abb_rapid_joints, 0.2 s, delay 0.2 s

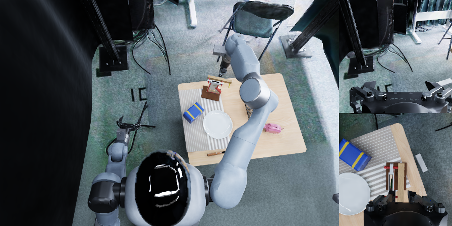R joints 48 66 -122 46 60 -14 -65, 642 -343 270, 1 0 -100, 97 -26 1, 25. L joints 88 -81 -31 -116 -6 30 6, 431 211 118, 82 -12 -56, -15 -99 -1, 103. Camera 33 -9 1393, 31 -2 -95, -2 -100 1
T_ROB_R: MoveAbsJ [47.7,65.8,-121.6,46.0,60.1,-14.3,-65.0], vmax, fine, tool0;
T_ROB_R: g_MoveTo 25.5;
T_ROB_L: MoveAbsJ [87.9,-80.6,-31.2,-116.0,-5.6,30.1,5.6], vmax, fine, tool0;
T_ROB_L: g_MoveTo 103.2;

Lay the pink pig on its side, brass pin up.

T_ROB_R: MoveAbsJ [43.0,66.5,-121.0,43.3,60.7,-13.2,-63.2], vmax, fine, tool0;
